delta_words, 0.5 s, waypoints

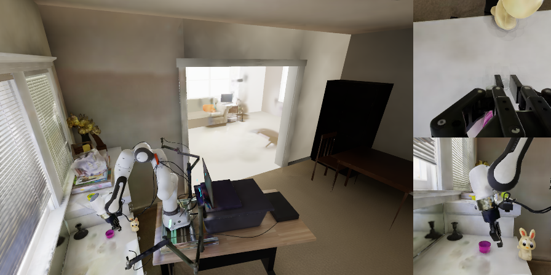R -657 1174 1092, 27 95 13, 36 2 -93, 17. Camera 1011, 0 37 93, 100 0 0

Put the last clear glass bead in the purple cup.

R left 46 up 41 near 18 tipnear 2 ccw 2 tipleft 10 close 17
